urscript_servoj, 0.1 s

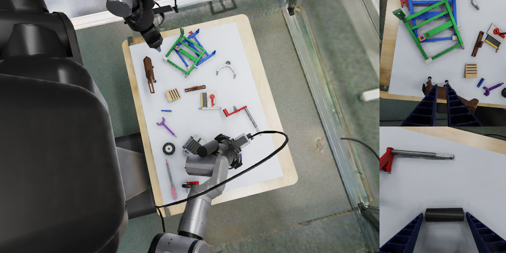R joints -39 -15 65 -65 -3 44 -32, 410 -13 15, 56 20 -81, 34 -94 0, 77. L joints 31 84 -6 -116 71 37 54, 203 408 155, 24 -14 -96, 28 -94 20, 17. Camera 211 -50 995, 4 16 -99, 97 -24 0
servoj([-0.6770, -0.2586, 1.1271, -1.1334, -0.0563, 0.7609, -0.5582]) # right
rq_move(64) # right
servoj([0.5438, 1.4608, -0.1089, -2.0270, 1.2384, 0.6481, 0.9477]) # left
rq_move(213) # left

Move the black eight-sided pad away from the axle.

rq_move(163) # right
